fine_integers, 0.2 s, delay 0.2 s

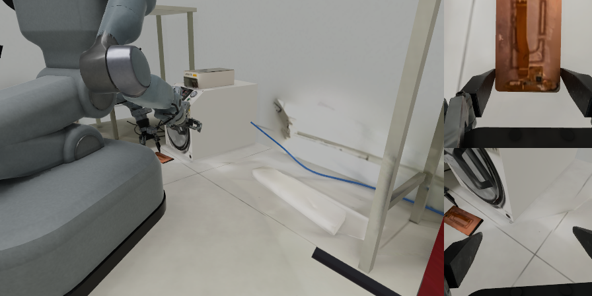R 289 -209 217, 78 12 -61, 15 -99 0, 101. L 447 84 9, -14 -38 -91, -93 36 -1, 72. Camera -752 -733 599, 88 31 -37, 34 -94 0
28900,-20859,21729,-27531,-2016,-13478,10140,44707,8403,934,15729,-22925,3404,7248

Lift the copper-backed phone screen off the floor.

28896,-21182,21611,-27139,-3294,-14167,10140,42555,7503,3513,15751,-22596,3765,5794
